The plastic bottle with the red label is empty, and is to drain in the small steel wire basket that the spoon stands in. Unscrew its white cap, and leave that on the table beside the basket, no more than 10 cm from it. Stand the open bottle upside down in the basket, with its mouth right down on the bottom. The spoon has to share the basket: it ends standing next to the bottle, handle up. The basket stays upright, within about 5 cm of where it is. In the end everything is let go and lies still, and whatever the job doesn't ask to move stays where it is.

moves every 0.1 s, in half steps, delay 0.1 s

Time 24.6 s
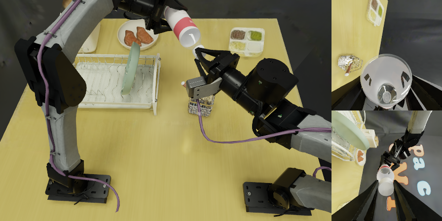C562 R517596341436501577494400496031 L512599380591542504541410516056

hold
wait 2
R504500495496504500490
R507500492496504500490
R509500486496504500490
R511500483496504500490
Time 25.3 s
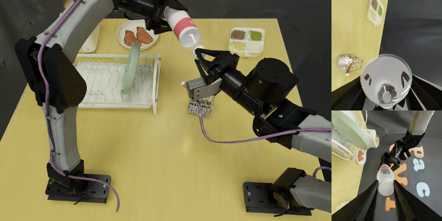C562 R517596340436501576492400495031 L513599380591542504541410516056

R513502482496504500490
R513506482494506501490 L494502506
R515510481494506501490 L491504509
R515512481494506501490 L490502515504494503490
R513510486494508501490 L489498517505494502490
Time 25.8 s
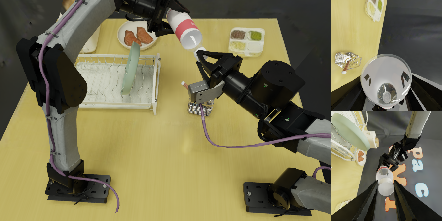C562 R518595337434501575492400494031 L514600378591541500540410518056

R512510493494508501490 L489496517507494501490
R512510496494508501490 L491496516507494501490
R512510496494508501490 L491496514507494501490
R510508497494508501490 L495494512507494501490
R510504497496508502490 L496492509505496502490
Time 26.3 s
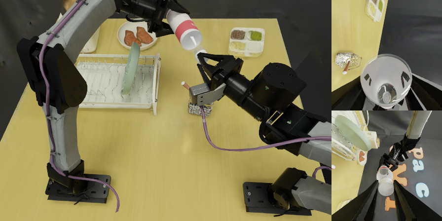C562 R518596336435503576491401496031 L514601378591541501540410519056

R512498501497508504490 L496488502
R514500506497508504490 L496486497
R514502509496508502490 L498484496
R511506508496506502490 L497484495
R507504505 L497488495
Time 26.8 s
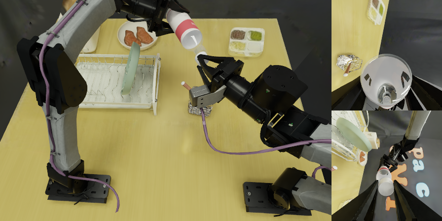C562 R518596335435503576492400496031 L514600380591542503541410518056

R504502503 L497496495
L497498495
L498496496
L499496498
L501496497
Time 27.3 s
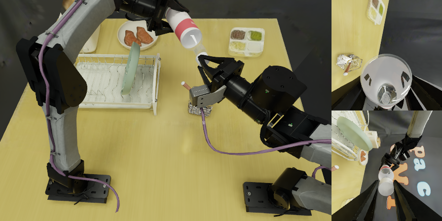C562 R519597335436503577492400498031 L513600379591542503541411518056

L501496497
hold
hold
hold
hold
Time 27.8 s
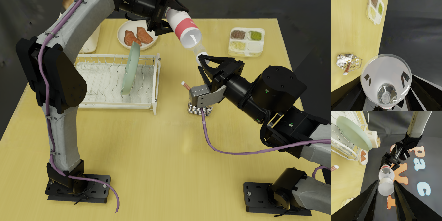C562 R519597335436503577492400498031 L513599379591542503541410518056

R509504491494502501490 L497500515509502500490
R517510482488504502490 L493502529518504500490
R525538516464514505490 L495504530541510501490
R527568558443524508490 L502522526559516505490
R530596590426532510490 L511538517574520508490
